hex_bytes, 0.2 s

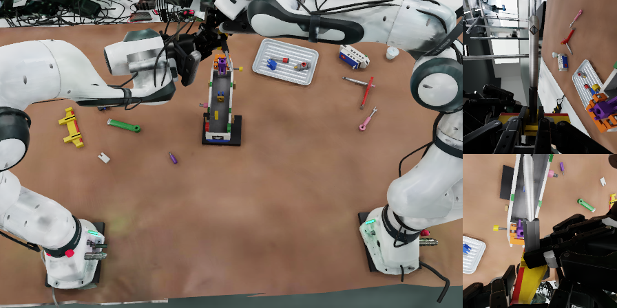R -29 815 804, -32 93 18, -94 -28 -21, 60. L -27 821 775, 83 29 48, -27 96 -12, 20. Camera 1221, 0 90 43, 100 0 0

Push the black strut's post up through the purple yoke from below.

7F18027F78008008004E080780680A80380B7FBFF5
